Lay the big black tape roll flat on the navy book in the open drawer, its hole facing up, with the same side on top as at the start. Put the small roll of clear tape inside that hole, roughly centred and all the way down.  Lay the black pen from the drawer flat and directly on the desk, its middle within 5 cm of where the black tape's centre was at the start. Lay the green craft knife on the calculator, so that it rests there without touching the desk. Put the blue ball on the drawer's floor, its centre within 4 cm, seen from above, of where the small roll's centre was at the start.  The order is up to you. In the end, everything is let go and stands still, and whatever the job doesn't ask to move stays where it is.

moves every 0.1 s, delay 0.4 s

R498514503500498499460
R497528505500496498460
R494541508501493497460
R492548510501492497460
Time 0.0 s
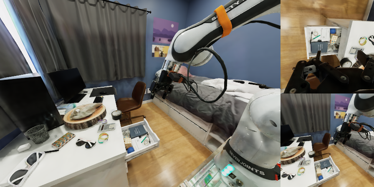C523 R525561360472596501413476457088e624464278

R490551510501491497461
R490539508501492498471
R490538508501492498481
R489539508501492498491
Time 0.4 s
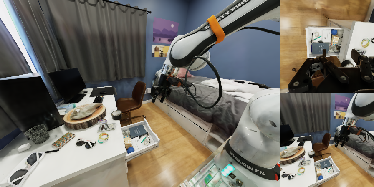C523 R525569361475597501414478454055e620462282

R488543509502491498500
R489535508501493498500
R489538508501492498500
R487539510501492498500
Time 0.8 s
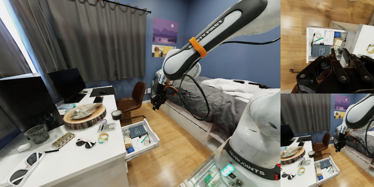C523 R524582364478598500416481449026e612459293

R486543512501491498500
R486535511501492498500
R486538512501492498500
R485540513502491498500
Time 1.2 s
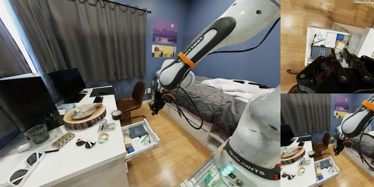C523 R524593365481598499419483443026e603458302

R485545513502491498500
R487537511501492498500
R486539511501492498500
R486541513501492498500
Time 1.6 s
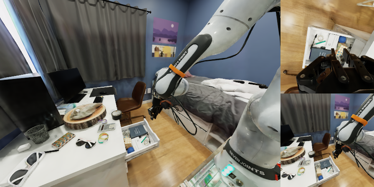C523 R522603367483599498422486439026e595460311

R486545515502491498500
R488537514501492499500
R489540515501492498500
R489542516502492498500
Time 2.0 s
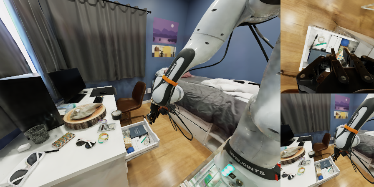C523 R520615368486599498426488434026e586464322

R488546518502491498500
R489538515502493498500
R489541515502492498500
R488543516503492498500
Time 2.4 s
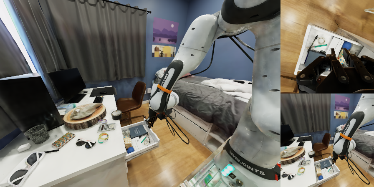C523 R519626370488599497430490429026e578470331

R488547517503491498500
R489538515502492498500
R489541515502492498500
R489542517503491498500
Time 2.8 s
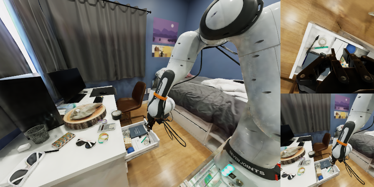C523 R517638372491600497434492425026e570477339

R488547518503491498500
R490539515503492498500
R489541516503492498500
R489543517503491498500
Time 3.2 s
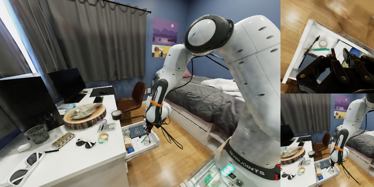C523 R516649374494600496439493421026e562487345

R488547518503490497500
R490539516503492498500
R490539515503493498500
R491537514503493499500
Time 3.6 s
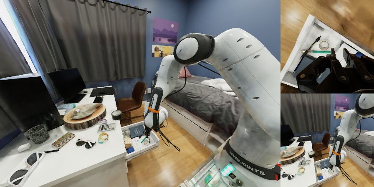C523 R514661376497600497444495417026e556496349

R491534514503493499500
R492531514503493499500
R493523513503495499500
R493519511503496500500
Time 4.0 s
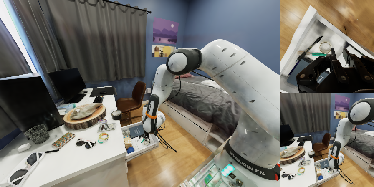C523 R513672378499600497448497414026e551507351

R494516510503496500500
R495514509503497500500
R495513509503497500500
R495513508503497500500
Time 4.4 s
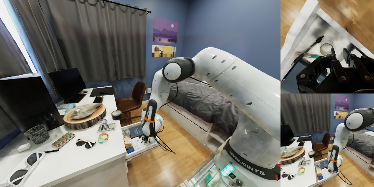C523 R512680380501600497451498413026e548514352

R495512508503497500500
R496512508503497501500
R496510508503498501500
R496507508502498500500
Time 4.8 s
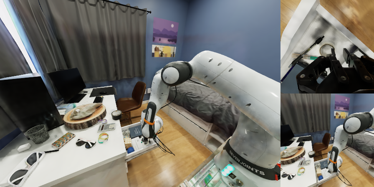C523 R512684380501600498452498412026e547518353

R496504508502498500500
R496502508502498500500
R497501508502498500500
R498501507502498500500
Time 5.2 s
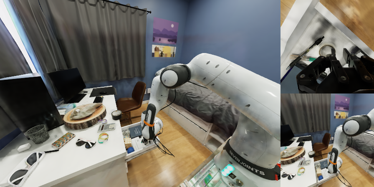C523 R512687380501600498452499412026e546521353

R498501506
R499501503
hold
hold
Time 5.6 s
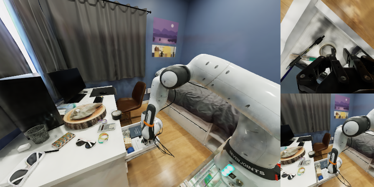C523 R511688381500600499452499412026e546522353

hold
hold
hold
hold
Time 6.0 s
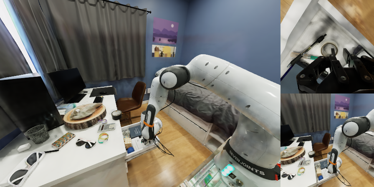C523 R511688382501600500454500411026e546522353

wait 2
R499508501
R498517503
R498520503
R498520502
R499515502
R499510501
R499505501500500500474
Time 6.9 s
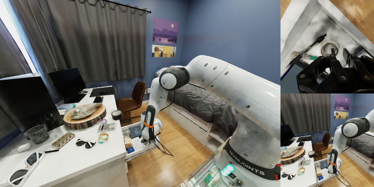C523 R511690382501600500454500411026e545524353

R499502501500500500474
R498501502500500500477
R499500502500500500487
R499500501500500500491
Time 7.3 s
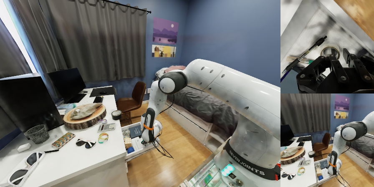C523 R511694382501600500454500411025e545528353

R499501501500500500491
R499501500500500500491
hold
hold
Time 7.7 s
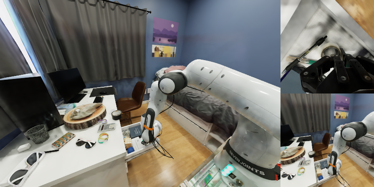C523 R511694382501600500454501411009e545528353

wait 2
R502484499
R504468498
R506455497
R509445495
R511454493
R512466491
R513479490
R513486491
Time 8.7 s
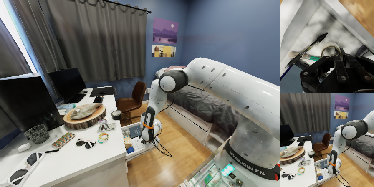C523 R510690384500600501454501411009e545525353

R511490492
R508490494
R504492497
R502494499
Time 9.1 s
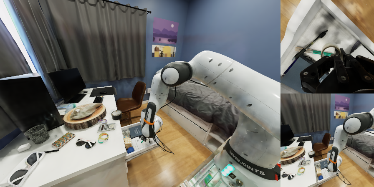C523 R510682383499600502454501411009e546517352

R500497500
hold
R500502501
R499503501
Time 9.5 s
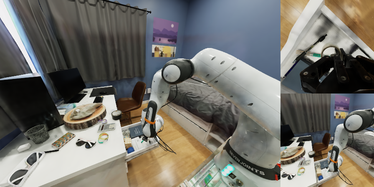C523 R512680382501600500454501411009e547515351

R499503501
R499503501
R499503501
R499503501
R499503501
R499503501
R489503512
R479502523
R470502534
R466502540
R464503541
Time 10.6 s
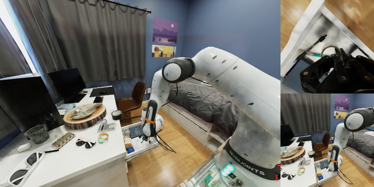C523 R513679382501600500454501411009e547514351

R465505541
R464506541
R464507541
R463508541
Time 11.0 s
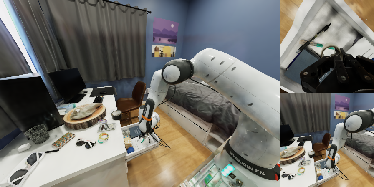C523 R505678390501600500454501411009e547516352

R465509539
R468510535
R473510530
R479515523
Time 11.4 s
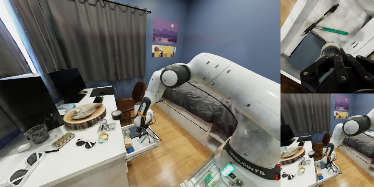C523 R496677401502600500454501411009e547521354

R483518518
R487519513
R489518511
R490515510
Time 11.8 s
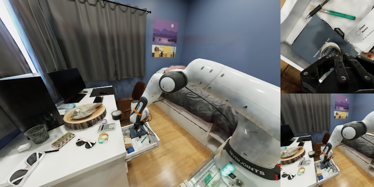C523 R488678410502600500454501411009e547528355

R491513508
R493512507
R494510505
R495509504
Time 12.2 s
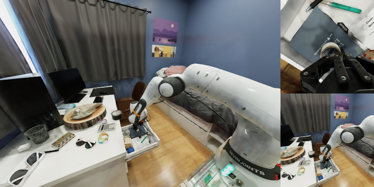C523 R486682412502600500454501411009e546535356

R496508504
R496506504499500501525
R496505504499500501525
R496503503500501501523
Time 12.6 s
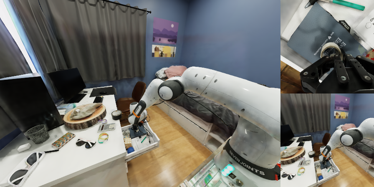C523 R485685413502600500454501411009e546538356

R496503503500501501514
R496503502
R496503502
R496502502
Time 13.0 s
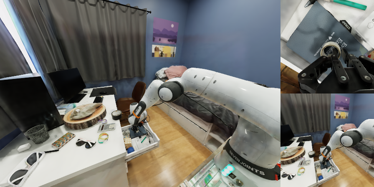C523 R485686414502600500455501411024e546540356

R497502501
R498501500
hold
hold
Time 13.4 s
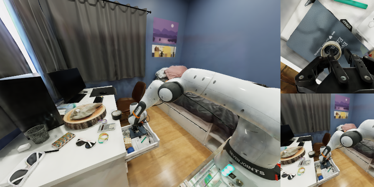C523 R484686414501600501455501411033e546540356

R499499498
R499499498
hold
hold
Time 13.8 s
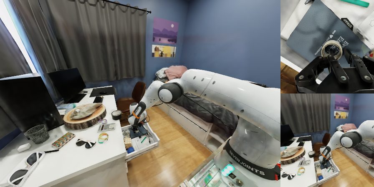C523 R484687415501600501454501411033e546541357

hold
hold
R502493499
R503487498
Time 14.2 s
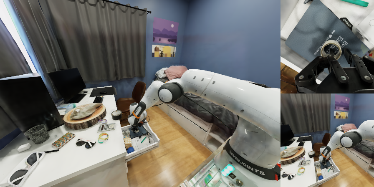C523 R484687414501600500454501411033e546541357

R504481497
R505475495
R506467492
R506460490499499500500
R501446488499494500500
R496433486499490499500
R492424485499486499500
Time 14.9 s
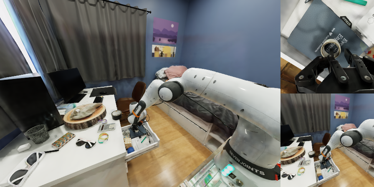C523 R483684415500600501454501411033e547539357

R491420484499484498500
R492420484499483498500
R493422484499483498500
R492425484500482498500
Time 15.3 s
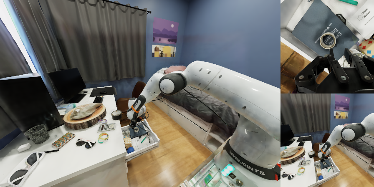C523 R479668414499600501458500409033e547526355

R491427484500482498500
R487429483500481498500
R483431483500480498500
R473439481501479499500
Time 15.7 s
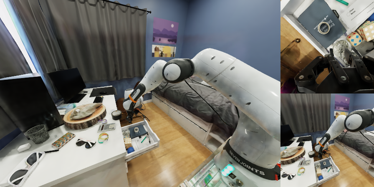C523 R472645412499600500472499404033e549512353

R462445481501479499500
R458464482501482499500
R459482485501485499500
R464496490501487499500
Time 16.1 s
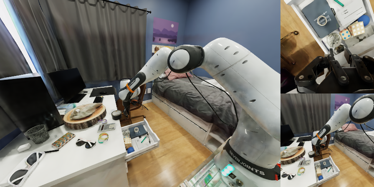C523 R466626409500600499486499401033e551504349

R469505494501489499500
R475508498501491499500
R478508499501492500500
R480507499501493500500
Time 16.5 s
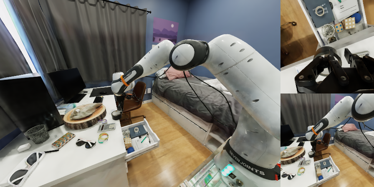C523 R454613402500600499502499400033e550502346

R482505499501494500500
R483505498502494500500
R484504497502494500500
R484504497501494499500
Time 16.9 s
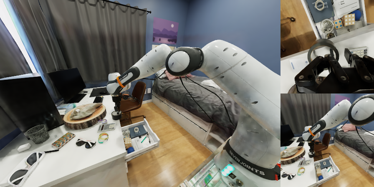C523 R449614401500600499506499400033e547507346

R485504497501494499500
R487504498501494500500
R489504499502495500500
R492504499502496500500
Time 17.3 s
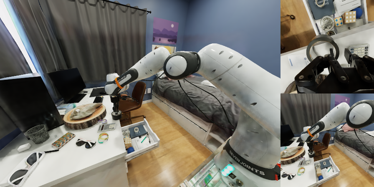C523 R445615401500600499508499400033e545511346

R494503499501496500500
R495502499501496500500
R495502498501496500500
R496502498501497500500
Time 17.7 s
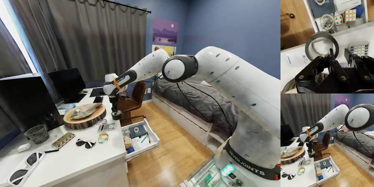C523 R443615400500600499510499400033e543514346

R497501499
hold
R501500502
R502500503
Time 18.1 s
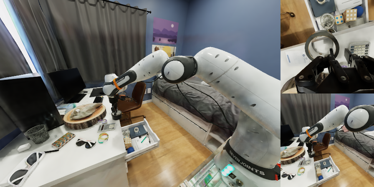C523 R442616400500600499511499401033e543514346

R502500502
hold
hold
hold
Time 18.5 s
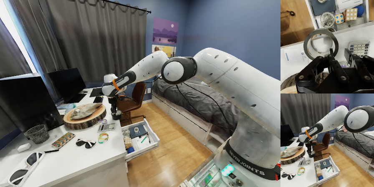C523 R441616400500600499513499401033e543515345

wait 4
R501509499
R501518498
R501525498
R500529498
R498525499
R497520500
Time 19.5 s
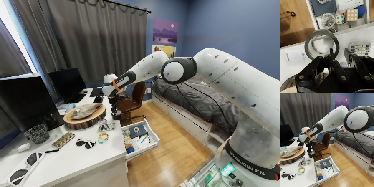C523 R442617400501600500513500401033e542515345

R496512501
R495508502
R495504502501500502467
R495502502501500502467
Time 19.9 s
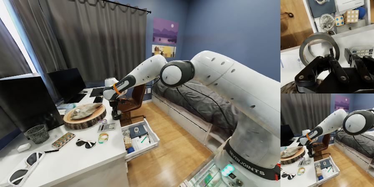C523 R443624399502600499513499401033e542518346

R495502503501500502471
R495502502501500502480
R496503502501500501488
R496503502501500501488
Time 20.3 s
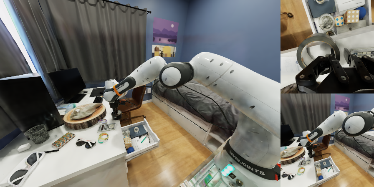C523 R443626399502600499513499401025e541519346

R496503502501500501488
R497502502
R498502501
R500502501
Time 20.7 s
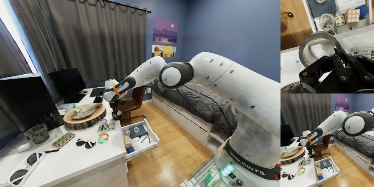C523 R443626399502600499513499401013e541520346

R500502501
R501494500
R501485500
R501479500
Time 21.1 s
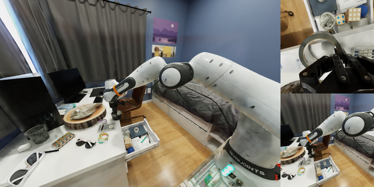C523 R442626399501600500513500401013e541520346

R501472500
R502474499
R505477498
R507482496
R508485495
R508486495
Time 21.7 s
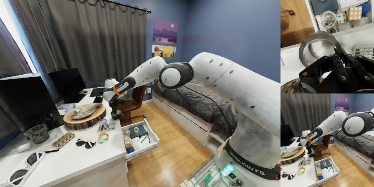C523 R440624400499600501513501401012e541520346

R508486495
R508487495
R506490496
R505494496
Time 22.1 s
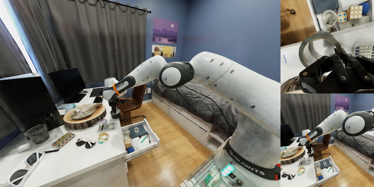C523 R440623401499600501513501401012e541519345

R504499496
R503502497
R501503498
hold
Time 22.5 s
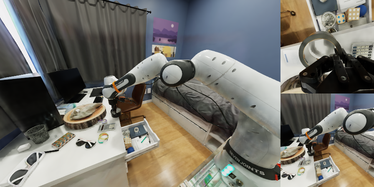C523 R441619400500600500513500401012e542517345

R498500501
R497499502
R497499502
R497500502
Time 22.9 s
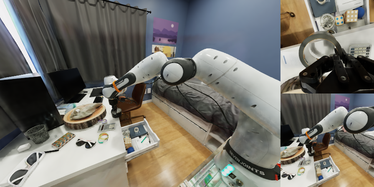C523 R442619399502600500514500401012e542516345

R498500501
R498501501
R498501501
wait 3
R514498503
R528495506
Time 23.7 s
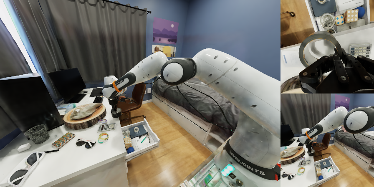C523 R442619399501600500514500401012e542515345

R528495505
R538495505
R544496503
R550499502
R551507502499497500490
R550515501499497500490
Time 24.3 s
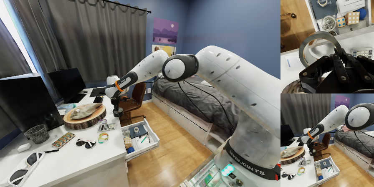C523 R446619402500600501512501401012e545512346

R548521500499497500490
R542528498499497500490
R537532498499496500490
R533534499500496500490
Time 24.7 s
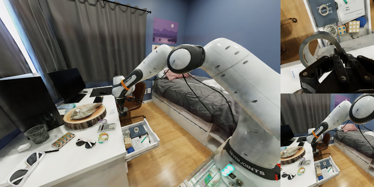C523 R458621405500600501510501401012e550504348

R529536500500497500490
R525539502500497500490
R523543504500497500490
R521546506501496500490
